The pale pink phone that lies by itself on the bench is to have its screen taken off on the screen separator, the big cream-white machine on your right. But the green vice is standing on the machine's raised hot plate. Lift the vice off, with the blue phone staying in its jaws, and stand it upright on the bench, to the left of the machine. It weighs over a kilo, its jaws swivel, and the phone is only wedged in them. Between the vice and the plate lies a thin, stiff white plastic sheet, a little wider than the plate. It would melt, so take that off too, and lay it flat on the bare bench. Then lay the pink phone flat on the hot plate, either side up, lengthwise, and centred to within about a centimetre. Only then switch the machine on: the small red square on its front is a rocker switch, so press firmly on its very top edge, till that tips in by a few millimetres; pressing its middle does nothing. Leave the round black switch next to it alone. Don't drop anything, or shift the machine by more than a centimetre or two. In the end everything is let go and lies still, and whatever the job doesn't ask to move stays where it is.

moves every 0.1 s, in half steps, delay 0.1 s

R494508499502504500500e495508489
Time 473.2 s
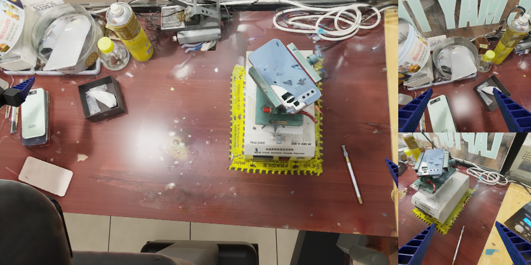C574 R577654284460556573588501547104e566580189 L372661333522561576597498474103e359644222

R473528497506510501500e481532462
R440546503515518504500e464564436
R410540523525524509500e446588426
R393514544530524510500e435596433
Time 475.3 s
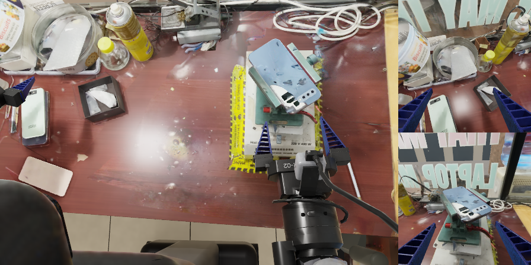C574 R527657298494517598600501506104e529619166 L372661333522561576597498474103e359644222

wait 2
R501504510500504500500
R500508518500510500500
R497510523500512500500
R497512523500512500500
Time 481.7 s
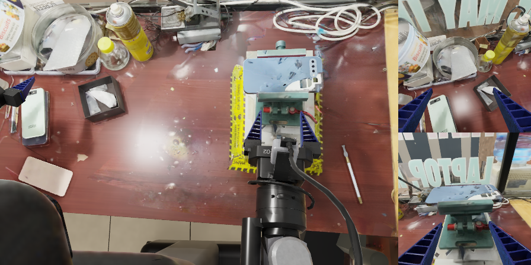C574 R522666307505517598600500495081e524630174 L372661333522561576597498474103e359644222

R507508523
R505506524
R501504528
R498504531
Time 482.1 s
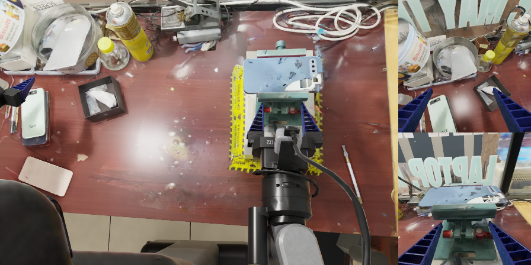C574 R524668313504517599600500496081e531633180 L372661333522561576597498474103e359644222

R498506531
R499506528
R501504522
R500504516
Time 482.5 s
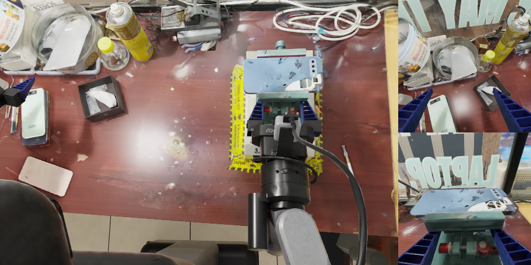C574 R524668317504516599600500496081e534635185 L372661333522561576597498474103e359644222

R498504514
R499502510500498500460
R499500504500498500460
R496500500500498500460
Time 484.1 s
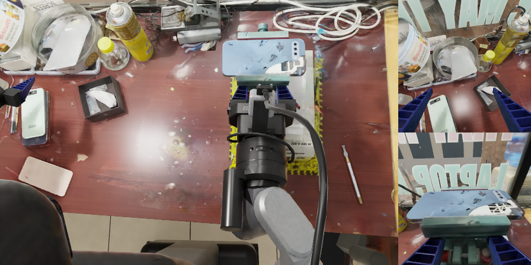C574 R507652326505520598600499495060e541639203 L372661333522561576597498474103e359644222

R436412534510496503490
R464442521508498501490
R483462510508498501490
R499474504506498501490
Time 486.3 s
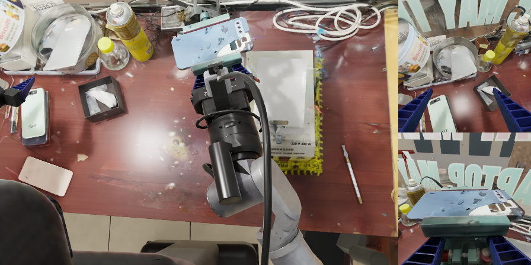C574 R488660334476522595597496526060e534645208 L372661333522561576597498474103e359644222

R499522506507492507490e484504486
R502514502503496506490e489502489
R500508498e495502495
R498502498
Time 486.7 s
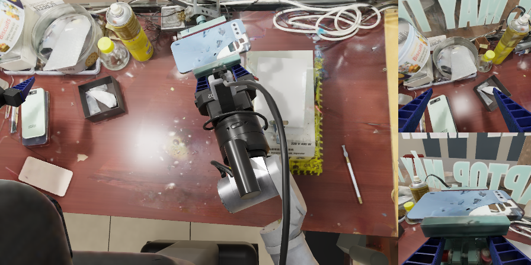C574 R488663335472518594596497529060e532646206 L372661333522561576597498474103e359644222

R496500499
R496500497
R494500497
R496500499
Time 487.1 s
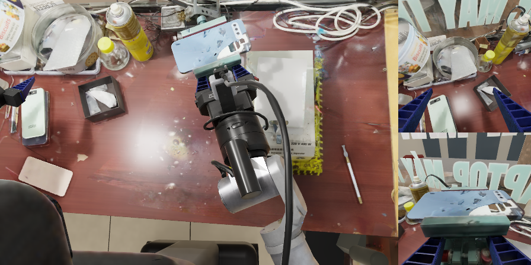C574 R488663335472518594596498529060e532646206 L372661333522561576597498474103e359644222

R496500499
hold
R490508499500498502490e498502500
R474528499499492504490e493504505
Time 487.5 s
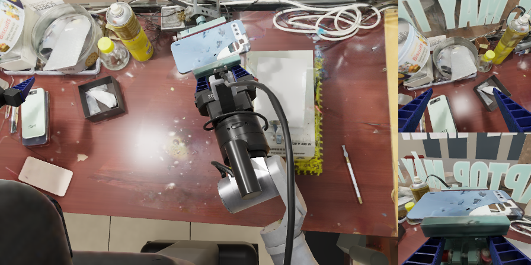C574 R487663334471518594595499530060e531646206 L372661333522561576597498474103e359644222

R451554498499488504490e483510512
R435572498499484506490e476514517
R425584495499484506490e471516524
R429590495499488508490e467516526
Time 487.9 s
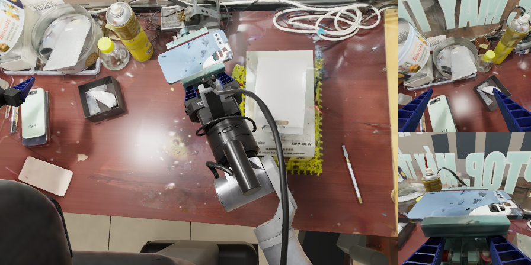C574 R474678333460516590591503540060e526648210 L372661333522561576597498474103e359644222

R435592494501492506490e465516529
R449592494500500504490e461514529
R465590492500506500490e461512527
R479586491500508496490e469510526
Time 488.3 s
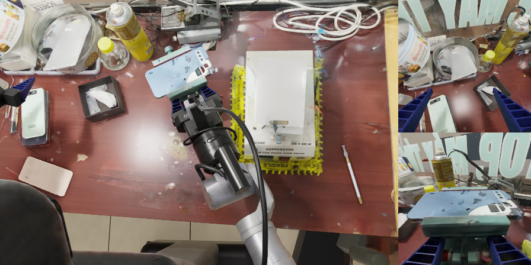C574 R465694332460514590591504540060e520651214 L372661333522561576597498474103e359644222

R491576491499508492490e475506523
R497558490497508492490e478504517
R497534494497506494490e487502510
R496512499e493502507
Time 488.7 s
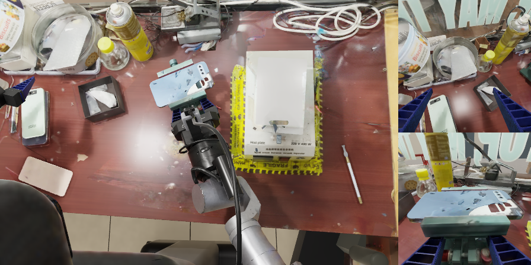C574 R465706330466517592594500534060e516652217 L372661333522561576597498474103e359644222

R494502501
R494500501
R494500501
R494500501
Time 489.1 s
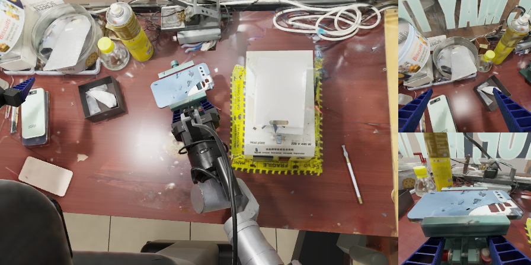C574 R465706331466517593594500534060e516652217 L372661333522561576597498474103e359644222

R494500501
R496500499
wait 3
R498508500
R498518500
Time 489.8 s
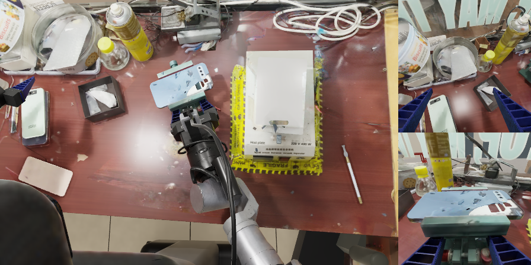C574 R464706330466517592594500535060e515652218 L372661333522561576597498474103e359644222

R500520500
R502516500
R502510502
R504512501e508498517
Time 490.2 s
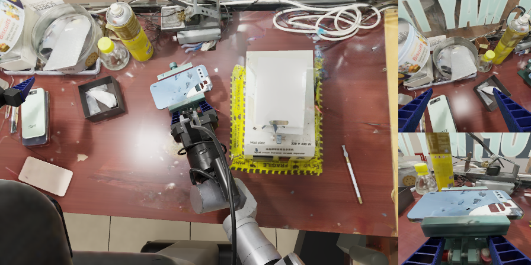C574 R464709331466516592594500535060e515652221 L372661333522561576597498474103e359644222

R504510500500500500514e510498513
R504510498500500500511
R506510497498500498509
R508508499
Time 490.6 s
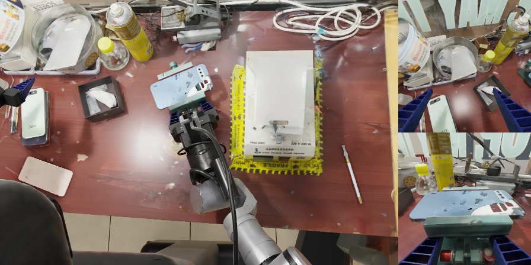C574 R464709331465516593594500535069e516652222 L372661333522561576597498474103e359644222

R508508499
R508510497
R510506487
R513500476
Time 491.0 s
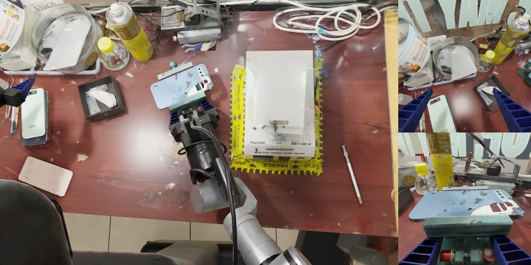C574 R464709330466516593594500535069e517652221 L372661333522561576597498474103e359644222

R513498472
R510500470
R510500469
R510502467
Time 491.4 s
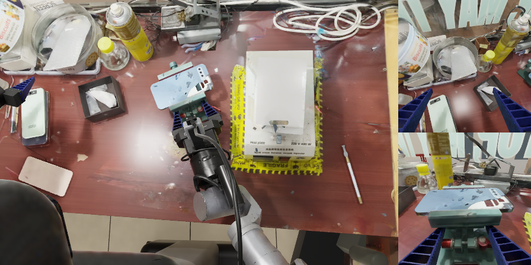C574 R467708325466516593594500534069e519651216 L372661333522561576597498474103e359644222

R510502467
R508504467
R505506477e517494490
R507498473496498500496e520492481
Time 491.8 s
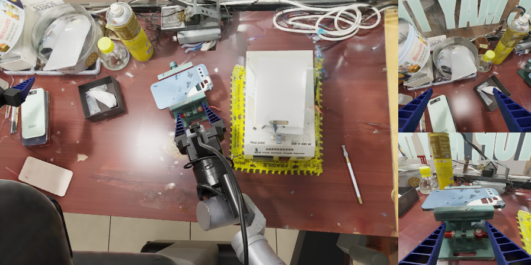C574 R469706321467515593594500534069e522650211 L372661333522561576597498474103e359644222

R508484467
R514484466496504515489
R519490473496510529491
R517494476494510533487
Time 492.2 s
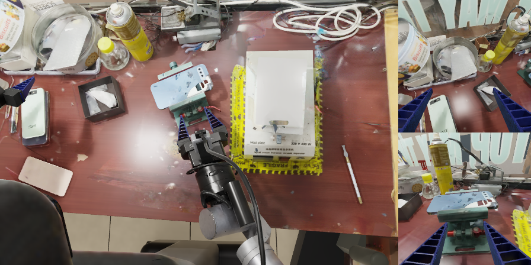C574 R472700317468510594595512530059e525648208 L372661333522561576597498474103e359644222

R517496474494508533491
R517494474494508535487
R517494474494508533491
R517494476494508533487
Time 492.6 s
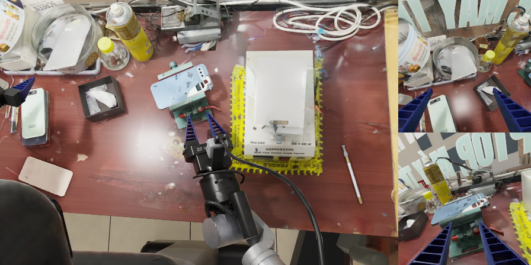C574 R476695314474503597589540523041e529647206 L372661333522561576597498474103e359644222

R517494476494510533491
R517494476496510533487
R517494476494510533491
R510506483494504517495
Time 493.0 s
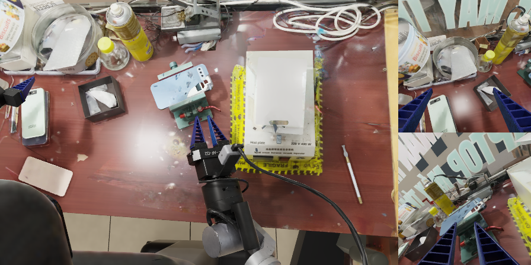C574 R480691311481499598579560516027e530646205 L372661333522561576597498474103e359644222

R501512488
R499514490
R499514492
R499514492
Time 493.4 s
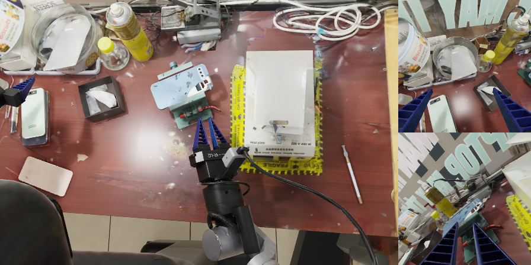C574 R480691310481499598578561515027e530646204 L372661333522561576597498474103e359644222

R499512494
R500508496
R500504498
hold
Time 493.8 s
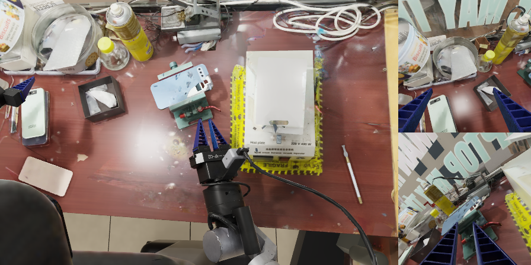C574 R480692310481500598578560515027e531645204 L372661333522561576597498474103e359644222

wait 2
R504498498500502504500e502498498
R517492490498506516500e509494493
R536482481498510531500e518488486
R551470473497514545500e528480478
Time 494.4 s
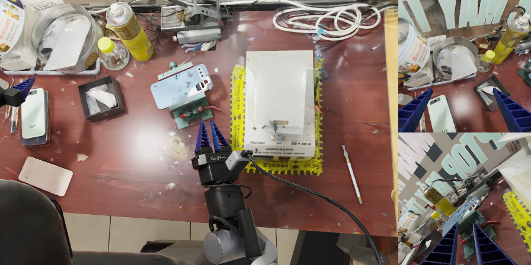C574 R485690307486499599568572510027e533643201 L372661333522561576597498474103e359644222

R560466466496516553500e531476474
R566464462497518559500e533472472
R569464457498520563500e533470472
R567464457497520561500e533468474
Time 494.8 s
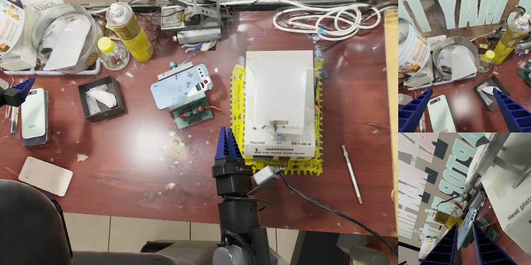C574 R497684300499498600537593503027e539639197 L372661333522561576597498474103e359644222

R561468458499518555500e529468476
R554472463500516548500e524472481
R543480471500512536500e518478486
R524488483501508522500e511488493
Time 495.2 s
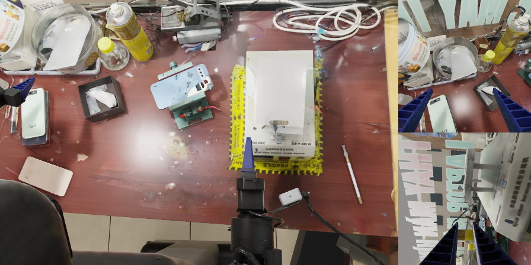C574 R509679292510500599504600500027e544634193 L372661333522561576597498474103e359644222

R509494495501504508500e504496498
hold
hold
hold
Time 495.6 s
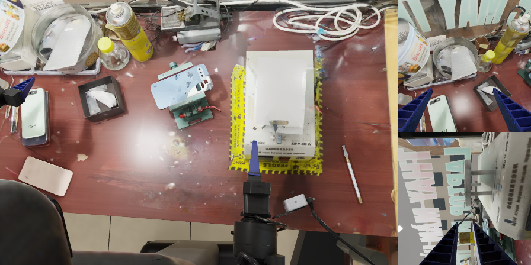C574 R510678292512500599500600500027e545633193 L372661333522561576597498474103e359644222

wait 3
R501500512
R503502524
R503502524
R503500524500500500495
R503502526500500500495
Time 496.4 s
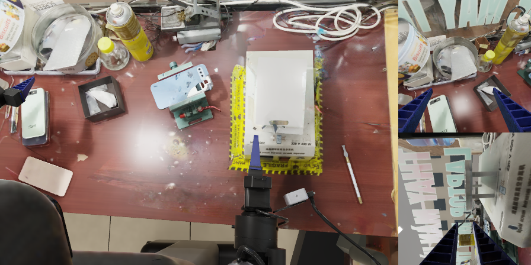C574 R511679296512501599500600499025e545634195 L372661333522561576597498474103e359644222

R504498532
R503500528
R501500522500500500494
R500502516500500500494
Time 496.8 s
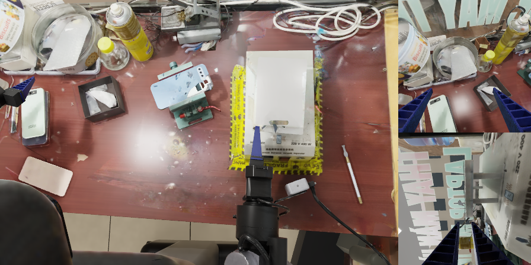C574 R511678301512500599500600500020e545635197 L372661333522561576597498474103e359644222

R499500510500500500480
R500500504500500500483
R498500502500500500494
hold
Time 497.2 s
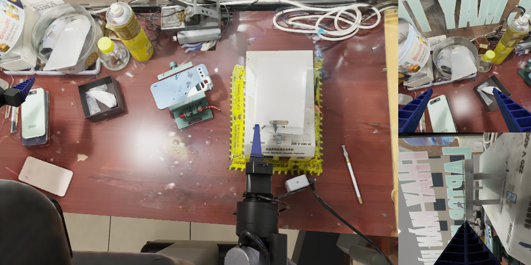C574 R511678302512500599500600500001e545635198 L372661333522561576597498474103e359644222

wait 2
R500496500
R500490500
R497474488498494500500
R495462476496488499500
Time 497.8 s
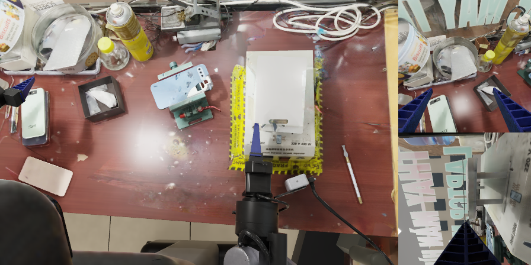C574 R511676301511500599500600500001e547632197 L372661333522561576597498474103e359644222

R491456461496482499500
R488454451496478499500
R490474467496486499500
R495494489
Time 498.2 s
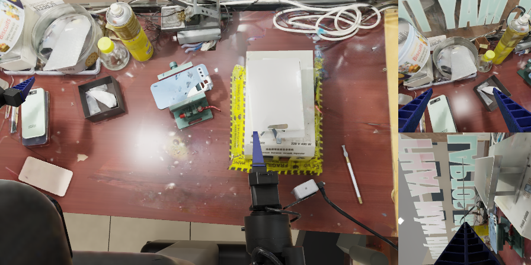C574 R509668294499503600502600497001e555623194 L372661333522561576597498474103e359644222

hold
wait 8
R498498500e500500500
R492496499504494501500e500500502
R480490498508488501500e502500504
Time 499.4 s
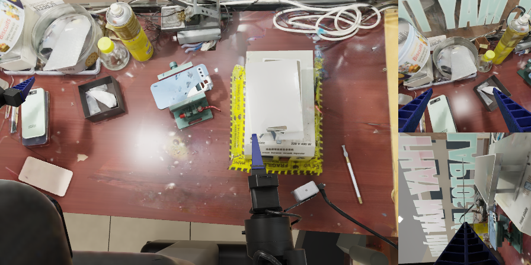C574 R508668294497502600501600498001e556622194 L372661333522561576597498474103e359644222

R474490499510484499500e503502506
R464488498510478501500e503502510
R457492493510472501500e503502512
R450496486512468499500e504504514
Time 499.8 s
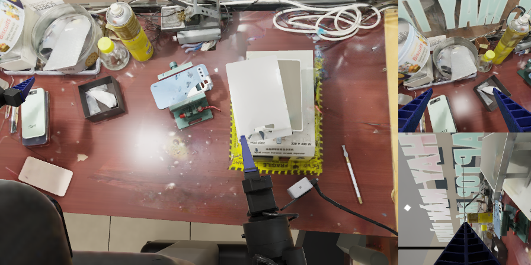C574 R500666292481495598499600505001e556623196 L372661333522561576597498474103e359644222

R445506479510464499500e504506514
R442518471506462497500e504504516
R443530465501460494500e504504516
R444542457497458492500e504502516
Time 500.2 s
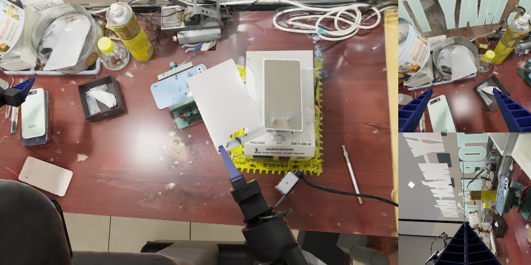C574 R487669286455492589498600508001e556624198 L372661333522561576597498474103e359644222

R451552450495458489500e504502516
R461564446490458487500e504502516
R473572445486462486500e504502516
R485576445486466484500e504502516
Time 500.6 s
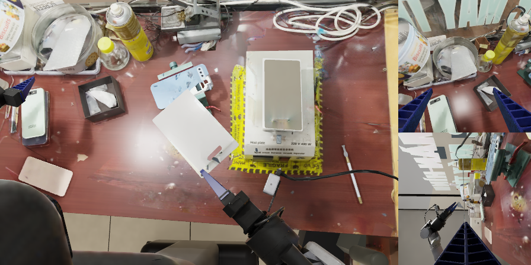C574 R478683272428504569506600500001e557624201 L372661333522561576597498474103e359644222

R493578444484468482500e504502516
R502578447484472482500e504502514
R511570456486476482500e503502512
R515562462486480484500e503500512
